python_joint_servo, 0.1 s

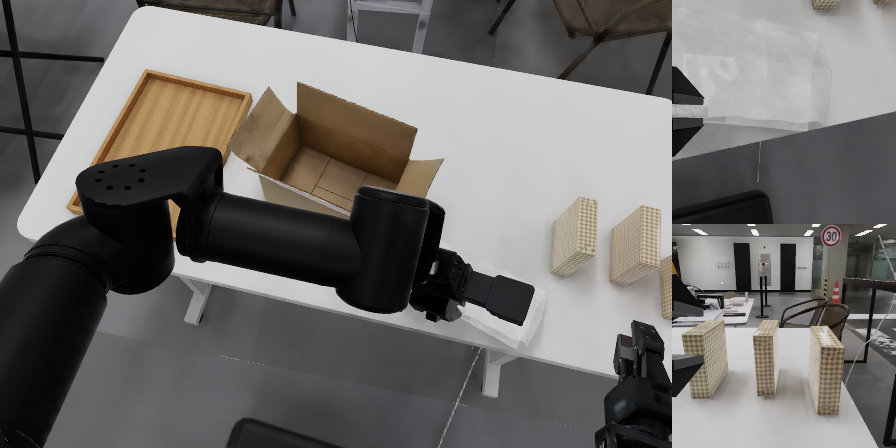R joints 37 -64 17 -139 -140 -53 10, 369 -339 141, 96 -5 -29, -29 -2 -96, 30. L joints -67 16 -90 -102 32 62 -25, 373 -109 58, 7 -40 -91, -98 14 -14, 10. Camera 142 15 789, 39 11 -91, 28 -96 0
right.servo_j([0.645, -1.114, 0.295, -2.426, -2.440, -0.917, 0.176])
right.gripper.move(0.030)
left.servo_j([-1.173, 0.282, -1.576, -1.780, 0.554, 1.079, -0.435])
left.gripper.move(0.010)

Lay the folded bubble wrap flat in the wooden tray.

left.servo_j([-1.171, 0.286, -1.561, -1.822, 0.572, 1.118, -0.418])
left.gripper.move(0.000)
